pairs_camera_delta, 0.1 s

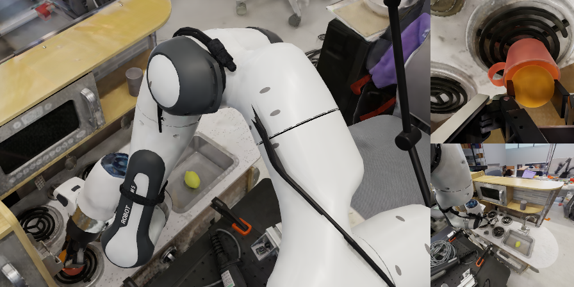R -338 259 1091, -46 65 61, 21 74 -64, 41. Camera 1073, 0 -65 -76

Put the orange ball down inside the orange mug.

position x=+1 y=-1 z=-2 rotation rx=-0.1 ry=+0.2 rz=-0.1 grip=-40
